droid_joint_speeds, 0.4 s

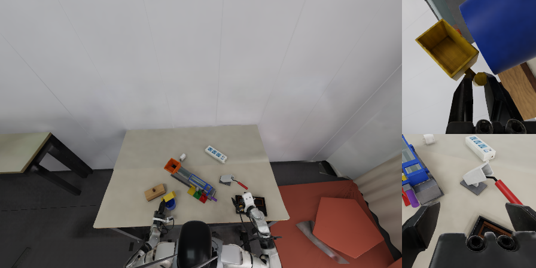R joints 9 -63 -22 -25 61 41 18, 290 -222 132, 79 38 -47, 43 -90 -1, 80. L joints 19 57 -27 -15 67 35 26, 269 234 68, 100 -9 3, 7 51 -86, 13. Camera -47 -39 1093, 65 4 -76, 3 -100 -3

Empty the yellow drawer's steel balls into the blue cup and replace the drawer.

[0.00, 0.00, 0.00, 0.00, 0.00, 0.00, 0.00, 0.02, 0.17, 0.41, 0.27, -0.52, -0.51, -0.24, -0.34, 1.00]
